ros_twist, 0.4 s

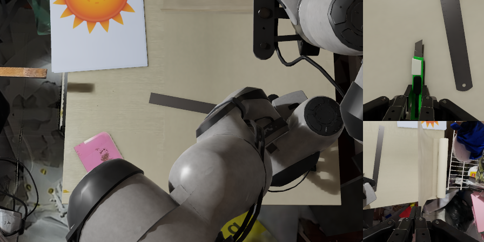R 304 -192 437, 37 -21 -91, 80 -42 42, 3. L 149 -158 14, 0 1 -100, 60 -80 0, 18. Camera 55 153 1309, 20 -11 -97, -47 -88 0

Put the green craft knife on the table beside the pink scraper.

right_twist: {linear: {x: 0.000, y: 0.000, z: 0.000}, angular: {x: 0.00, y: 0.00, z: 0.00}}
right_gripper: {position: 0.000}
left_twist: {linear: {x: 0.000, y: 0.000, z: 0.060}, angular: {x: 0.00, y: 0.00, z: 0.00}}
left_gripper: {position: 0.000}
